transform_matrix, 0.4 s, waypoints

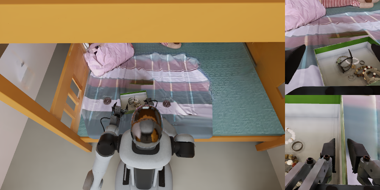R 558 -3 51, 81 16 -56, 20 -98 0, 21. L 423 220 222, 96 -13 -25, -14 -99 0, 98. Camera -198 4 1446, 50 3 -86, 5 -100 0
right matrix: 0.546 0.198 0.814 0.558 0.109 -0.980 0.165 -0.003 0.831 -0.001 -0.557 0.051; gripper: 0.021
left matrix: 0.243 -0.139 0.960 0.423 -0.038 -0.990 -0.134 0.220 0.969 -0.004 -0.246 0.222; gripper: 0.098

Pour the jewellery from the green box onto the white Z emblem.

right matrix: 0.550 0.199 0.811 0.558 0.104 -0.980 0.169 -0.003 0.829 -0.009 -0.559 0.049; gripper: 0.000
